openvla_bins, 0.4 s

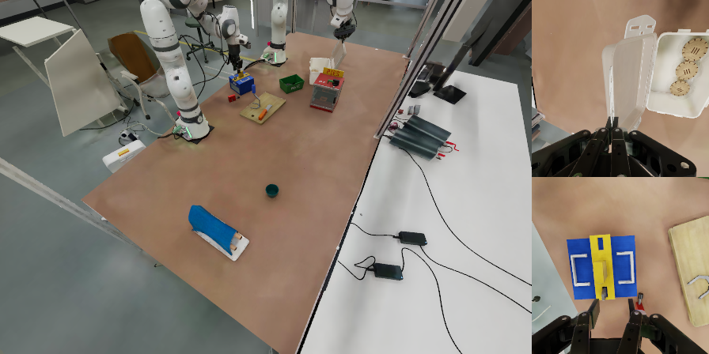R -199 -735 1423, 1 59 81, 62 63 -47, 45. L 530 -934 1418, 29 22 93, -96 6 28, 3. Camera 891, -2 -58 -81

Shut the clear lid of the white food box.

113 166 112 129 134 135 133 82 121 127 126 145 115 1
